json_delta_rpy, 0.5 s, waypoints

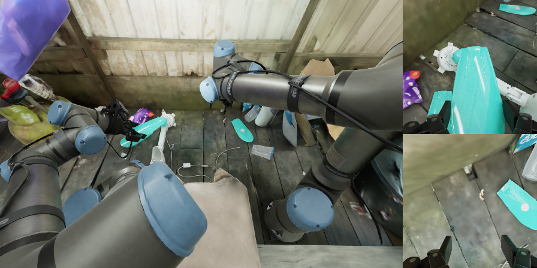R 490 -102 154, 4 -5 -100, -40 -92 3, 72. L 347 260 154, 39 -49 -78, -79 -61 -1, 75. Camera -118 0 765, 59 -2 -81, -1 -100 1

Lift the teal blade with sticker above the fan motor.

{"right": {"position": {"x": 19.3, "y": -84.8, "z": -55.9}, "rotation": {"roll": 0.4, "pitch": -1.5, "yaw": 33.1}, "grip": 0.76}, "left": {"position": {"x": -7.2, "y": 50.0, "z": -4.9}, "rotation": {"roll": 0.8, "pitch": 0.0, "yaw": 0.5}, "grip": 0.69}}
